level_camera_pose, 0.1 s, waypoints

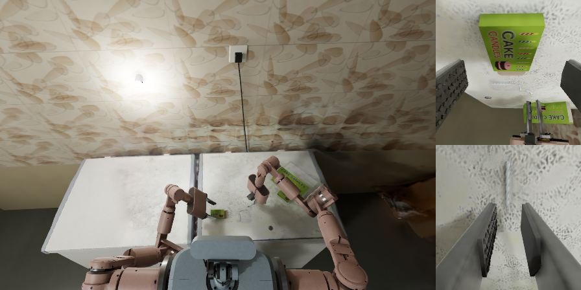R 210 1208 616, -1 100 0, -50 0 87, 21. L -36 1193 546, 64 77 1, -2 0 100, 82. Camera 1244, -1 75 66, 100 1 0
R553802404499600500450500587021 L491798387564577501498500600082

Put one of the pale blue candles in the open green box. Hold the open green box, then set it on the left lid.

R553802404499600500451499587019
